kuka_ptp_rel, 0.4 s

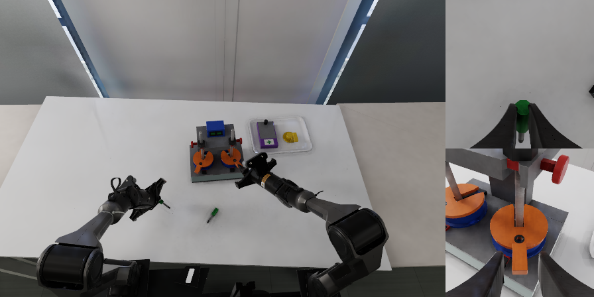R joints 32 95 -40 -21 -21 17, 368 -61 128, 69 52 -51, 60 -80 0, 30. L joints -4 78 -28 -27 25 -37, 251 250 66, 37 -16 -91, 71 -59 39, 13. Camera -107 9 960, 55 1 -84, 4 -100 1

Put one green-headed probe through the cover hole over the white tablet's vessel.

R: GRIP(30.5)
L: PTP_REL {A1 -6.05, A2 -1.85, A3 2.91, A4 0.92, A5 -11.53, A6 7.89}
L: GRIP(0.0)
